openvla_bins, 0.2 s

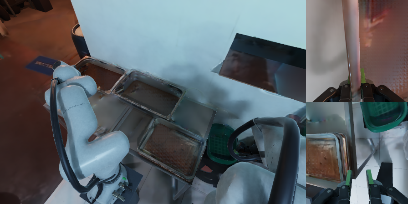R 433 260 825, -27 33 91, 81 59 3, 30. L -557 -141 1371, 19 29 94, 41 -89 20, 16. Camera 1066, 0 -60 -80

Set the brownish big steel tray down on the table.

128 128 128 128 128 128 85 128 127 128 128 128 128 1
